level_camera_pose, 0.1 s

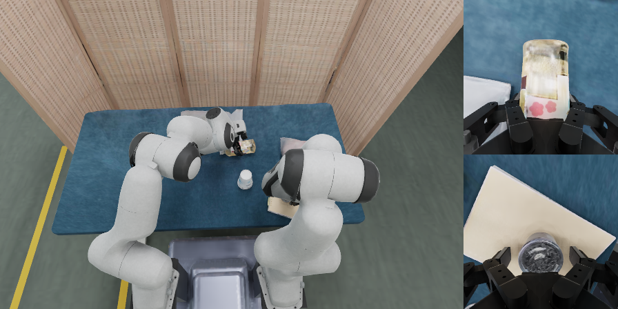R 272 1187 503, 0 100 1, 31 1 -95, 85. L 56 1200 759, 37 93 6, 17 -1 -99, 55. Camera 1225, 1 86 52, 100 -1 0
R568797376500600501531501405085 L514800440537593506517499401055

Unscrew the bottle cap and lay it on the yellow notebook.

R568783376500600500530500405085 L514795439537593504531491405040
